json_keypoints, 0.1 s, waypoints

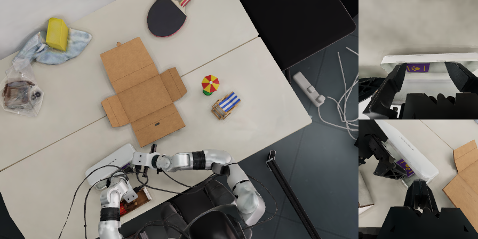R 332 115 53, 49 60 -64, 78 -62 1, 0. L 317 200 27, 31 2 -95, -5 100 0, 78. Camera 223 -8 1354, 12 -7 -99, -50 -87 0
{"right": {"points": [274.1, 43.4, 129.7, 324.5, 121.6, 53.2, 340.2, 109.1, 53.4]}, "left": {"points": [280.1, 198.3, 141.0, 314.4, 249.0, 26.8, 319.0, 151.3, 26.6]}}

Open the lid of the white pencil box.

{"right": {"points": [278.5, 53.1, 160.7, 334.4, 128.6, 85.3, 349.2, 115.1, 85.4]}, "left": {"points": [266.2, 204.5, 140.6, 304.1, 253.1, 26.8, 302.3, 156.1, 26.1]}}
